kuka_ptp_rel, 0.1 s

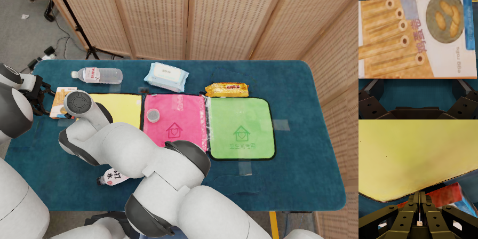R joints 56 68 0 -63 6 166 125, 497 483 26, 29 49 -82, -86 50 -1, 1. L joints 25 41 16 -101 -31 127 101, 504 604 17, 3 -28 -96, -100 -7 -1, 85. Camera 153 -4 850, 37 3 -93, 9 -100 0

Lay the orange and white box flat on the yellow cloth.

R: PTP_REL {A1 -0.07, A2 -2.07, A3 0.09, A4 -2.71, A5 0.10, A6 0.69, A7 -0.17}
R: GRIP(0.3)
L: PTP_REL {A1 -0.27, A2 -1.53, A3 0.03, A4 -1.26, A5 0.45, A6 0.00, A7 -0.47}
